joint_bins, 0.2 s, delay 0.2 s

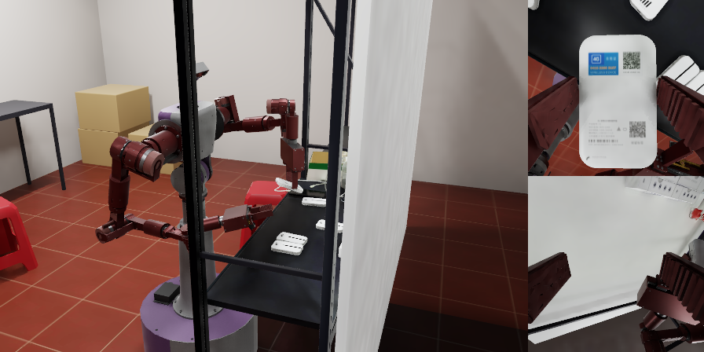R joints 73 -98 -75 -116 99 39 75, 445 -265 139, 90 37 23, -33 93 -18, 76. L joints -13 109 -10 -55 -96 102 -110, 470 -66 177, 1 1 -100, 56 -83 0, 62. Camera 938 -1681 816, -32 88 -34, 94 34 0

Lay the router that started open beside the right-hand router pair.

129 119 110 137 123 132 128 208 128 128 128 128 128 128 128 61
